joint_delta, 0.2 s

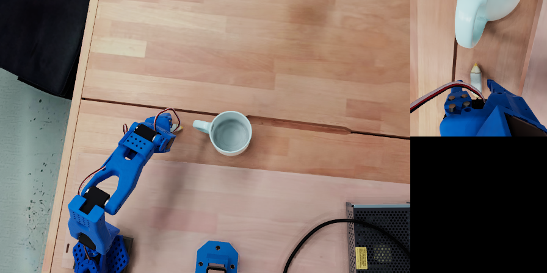R joints 17 30 1 48 31, 249 -74 23, 16 -5 -99, -97 -20 -15, 36. Camera 168 -233 853, 10 10 -99, 20 -98 -8

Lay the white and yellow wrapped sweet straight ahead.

R499510502493499499
